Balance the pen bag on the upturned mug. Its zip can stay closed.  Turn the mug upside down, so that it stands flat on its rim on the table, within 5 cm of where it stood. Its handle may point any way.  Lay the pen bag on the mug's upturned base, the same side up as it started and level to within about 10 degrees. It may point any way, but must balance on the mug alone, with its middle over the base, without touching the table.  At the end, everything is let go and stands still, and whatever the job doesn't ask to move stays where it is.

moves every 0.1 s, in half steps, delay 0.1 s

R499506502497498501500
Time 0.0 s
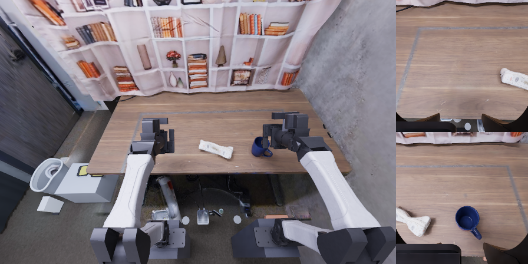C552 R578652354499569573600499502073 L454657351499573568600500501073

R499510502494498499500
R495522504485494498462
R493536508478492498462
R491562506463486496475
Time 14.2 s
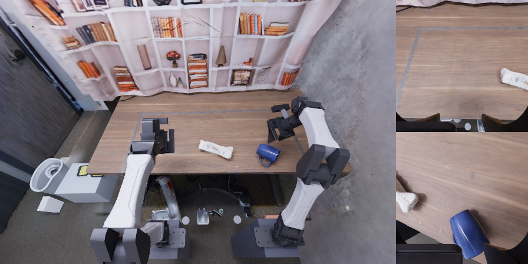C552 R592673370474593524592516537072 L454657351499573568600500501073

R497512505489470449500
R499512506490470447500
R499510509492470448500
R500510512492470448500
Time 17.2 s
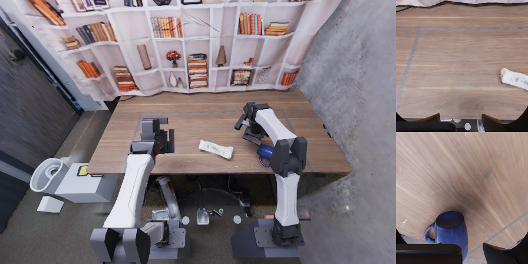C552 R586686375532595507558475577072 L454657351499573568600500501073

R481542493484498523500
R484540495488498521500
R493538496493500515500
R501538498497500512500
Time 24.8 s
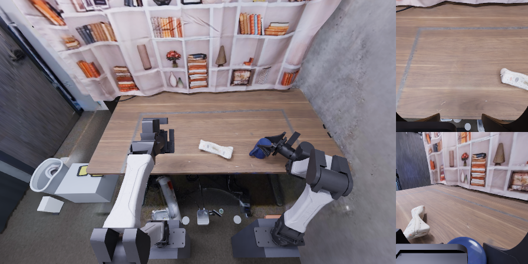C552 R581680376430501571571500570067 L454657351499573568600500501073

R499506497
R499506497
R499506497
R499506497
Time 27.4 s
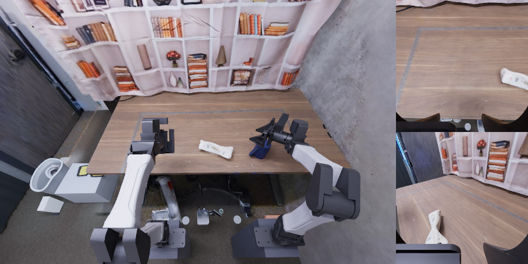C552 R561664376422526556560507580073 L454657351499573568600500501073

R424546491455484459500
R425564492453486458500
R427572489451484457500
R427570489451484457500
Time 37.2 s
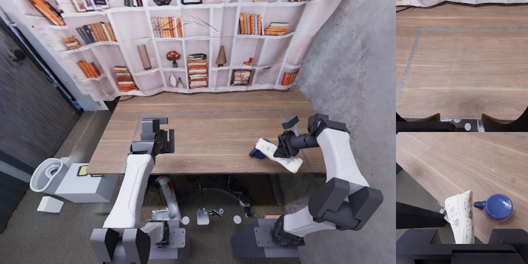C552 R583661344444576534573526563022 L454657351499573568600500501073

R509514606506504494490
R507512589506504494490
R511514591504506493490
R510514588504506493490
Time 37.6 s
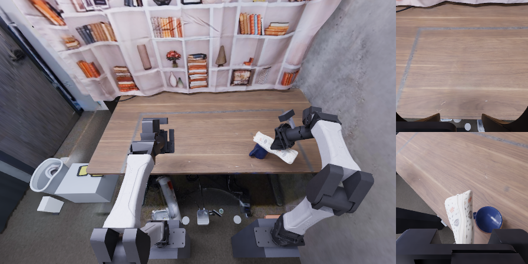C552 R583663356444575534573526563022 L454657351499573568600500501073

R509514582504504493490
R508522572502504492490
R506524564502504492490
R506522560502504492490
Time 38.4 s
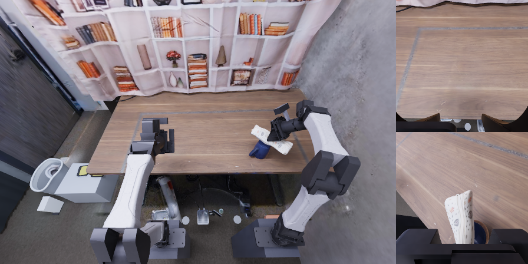C552 R584666369446575537574523563022 L454657351499573568600500501073

R502532527499504495490
R501538522499504495490
R500542519
R501544514
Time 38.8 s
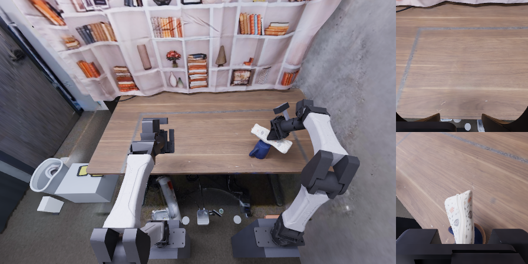C552 R585668370446575538575522563022 L454657351499573568600500501073

R499538513
R501528514
R501524514
R500524512
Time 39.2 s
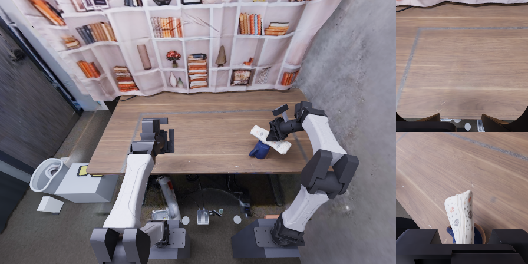C552 R585669371446575538575522562022 L454657351499573568600500501073

R498524511
R498524511
R499522509
R500516507
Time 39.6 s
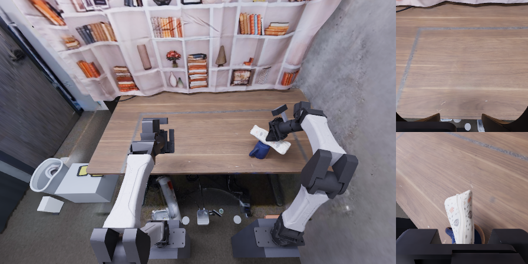C552 R584671372448576538576521562022 L454657351499573568600500501073

R502514504
R502508501
hold
hold
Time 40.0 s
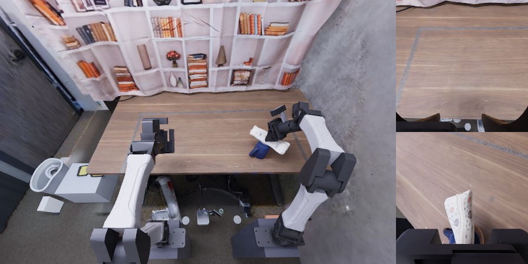C552 R585672372448577538576521561022 L454657351499573568600500501073

hold
R498500499499498502540
R498500499499498502540
R498500499499498502540
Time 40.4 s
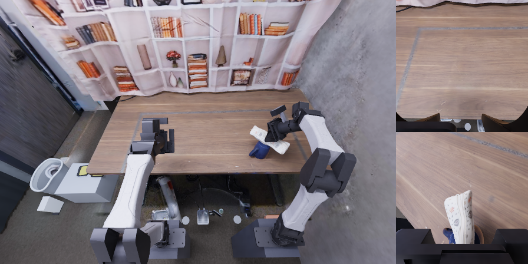C552 R585673372448577538576521561052 L454657351499573568600500501073

R498496499500498500521
R498494499500498500506
R499492497
R498492499
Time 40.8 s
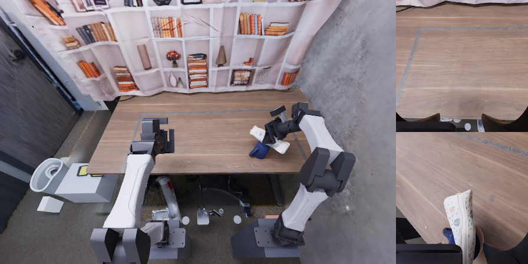C552 R585673372448577537576522561072 L454657351499573568600500501073

R498494499
R500492500
R502488501
R504486500
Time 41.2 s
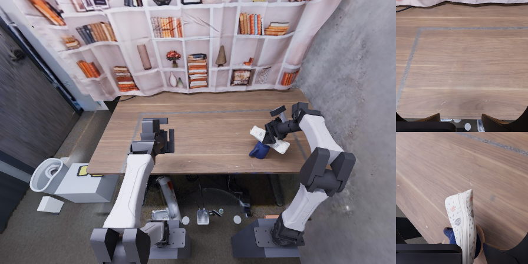C552 R585672372448577537576522561072 L454657351499573568600500501073

R509476501
R513468498
R520456491502502501500
R523448481501504503500
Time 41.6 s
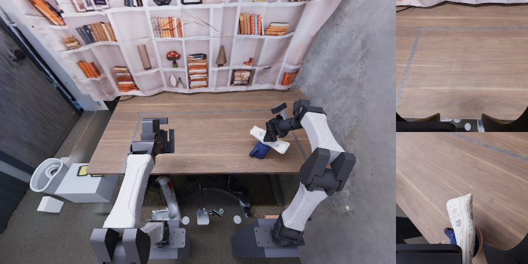C552 R585667373448577538575520563072 L454657351499573568600500501073

R529442464501510503500
R533434452502514501500
R529434440504516500500
R523424435511516497500
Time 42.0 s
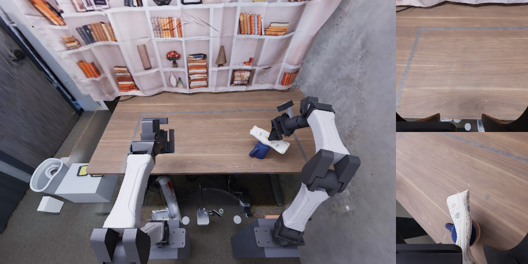C552 R590662369450577538578522558072 L454657351499573568600500501073

R516430442513514498500
R511452446507512500500
R507480465502508501500
R502496473498506503500
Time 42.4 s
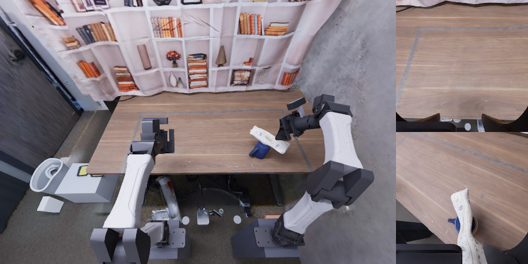C552 R593653363454576546581516556072 L454657351499573568600500501073

R499500478498506503500
R500496481
R499494483
R500490484
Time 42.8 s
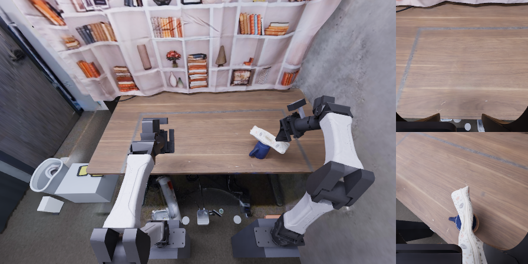C552 R593654362453576545581517555072 L454657351499573568600500501073

R501490487
R501490494
R498494499
hold
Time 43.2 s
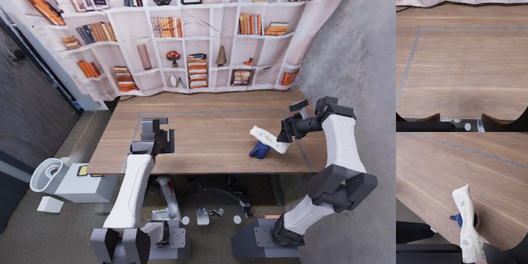C552 R593652360454576547583517554072 L454657351499573568600500501073

hold
hold
hold
hold
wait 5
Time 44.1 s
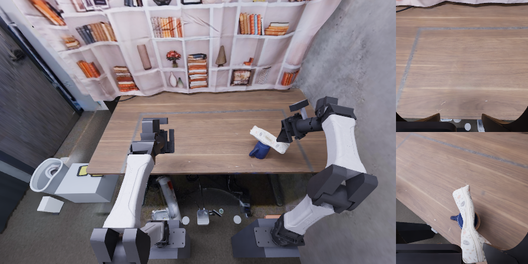C552 R593652361454575547583518553072 L454657351499573568600500501073

hold
hold
hold
hold
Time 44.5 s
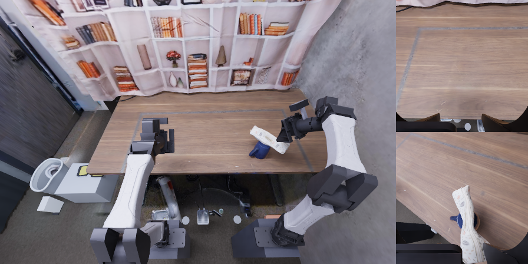C552 R593652361454575547583517553072 L454657351499573568600500501073

hold
hold
hold
hold
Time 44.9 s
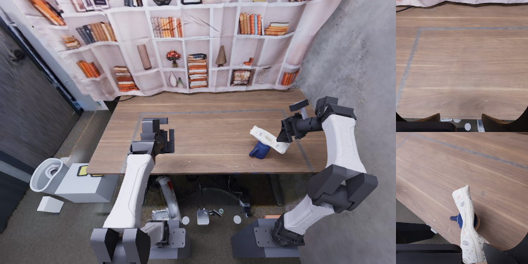C552 R593652361454575547583517553072 L454657351499573568600500501073

hold
hold
hold
hold
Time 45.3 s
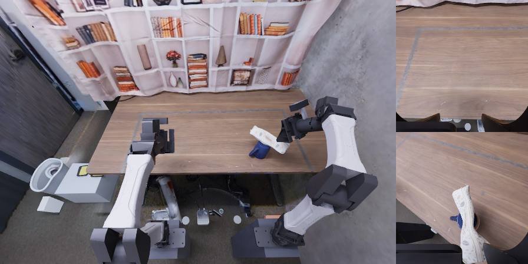C552 R593652361454575547583517553072 L454657351499573568600500501073

done
